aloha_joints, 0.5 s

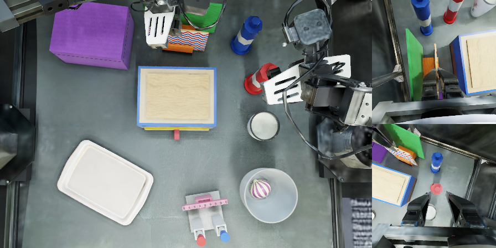R joints -11 -21 37 -30 64 72, 152 -217 183, 48 10 -87, 31 -95 6, 36. L joints 36 26 -8 -20 54 50, 268 0 105, -6 -42 -91, -99 11 1, 5. Camera -5 -1 700, 8 -3 -100, 0 -100 3
[0.632, 0.458, -0.143, -0.344, 0.951, 0.865, 0.07, -0.194, -0.359, 0.647, -0.530, 1.113, 1.259, 0.58]

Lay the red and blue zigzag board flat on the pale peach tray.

[0.631, 0.412, -0.221, -0.326, 1.044, 0.831, 0.00, -0.194, -0.359, 0.647, -0.530, 1.113, 1.259, 0.59]
